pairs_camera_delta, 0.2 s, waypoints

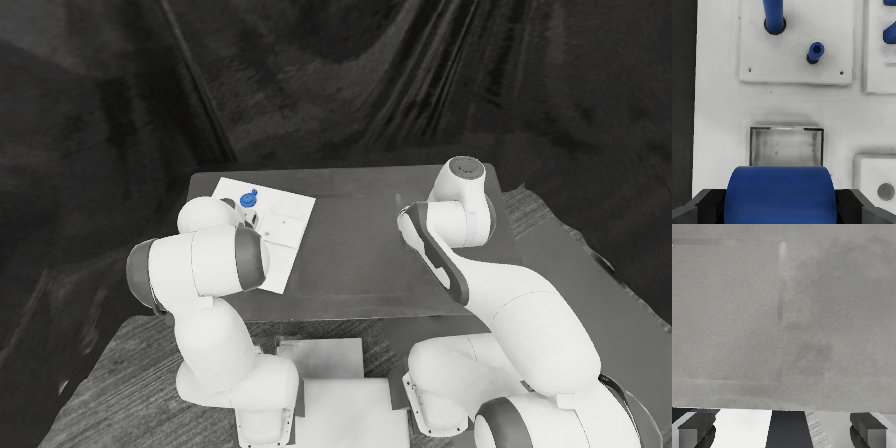R 257 16 986, 0 46 89, 100 -5 3, 78. L -293 86 1221, 1 46 89, 24 -87 44, 57. Camera 1197, -1 -47 -88

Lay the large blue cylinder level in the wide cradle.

L: position x=-13 y=-2 z=+15 rotation rx=-1.1 ry=+0.3 rz=+1.4 grip=-41
